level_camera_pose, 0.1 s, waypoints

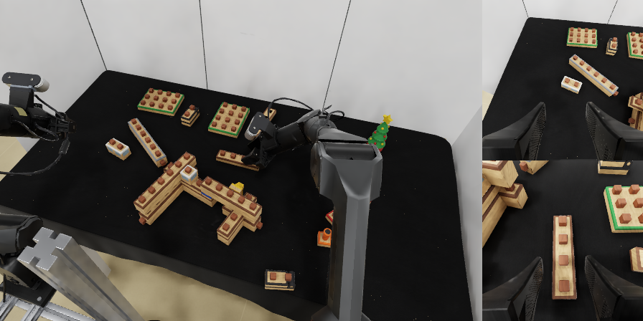R 23 687 590, -68 70 23, 32 0 95, 49. L -399 511 520, 10 74 66, 99 0 -14, 48. Camera 736, 0 77 63, 100 0 0
R506672397432570523532500595049 L400628380510574566599500486048

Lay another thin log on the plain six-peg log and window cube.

R502676399432570522532500595050
